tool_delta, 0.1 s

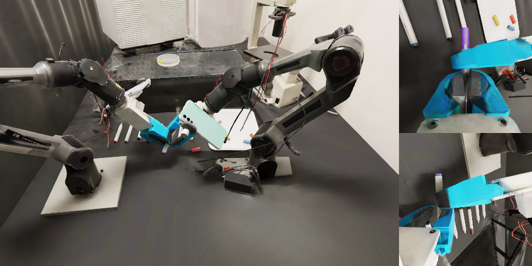R -103 512 603, -68 73 6, -71 -67 23, 26. L -109 493 575, 59 80 14, 80 -54 -27, 10. Camera 569, -1 62 78, 100 1 0

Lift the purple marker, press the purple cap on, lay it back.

R490495501500497500501 L475488502504491498490
